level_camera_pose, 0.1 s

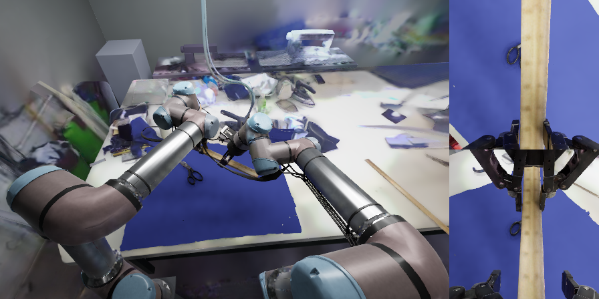R -13 688 570, -40 88 24, 51 0 86, 75. L -113 684 627, 15 98 -8, 51 -1 86, 31. Camera 969, -1 74 67, 100 2 0
R497672392460588524551500586075 L472671407515598492551499586031

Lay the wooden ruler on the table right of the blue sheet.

R497672392460588524551500586035 L472671407515598491551500586000
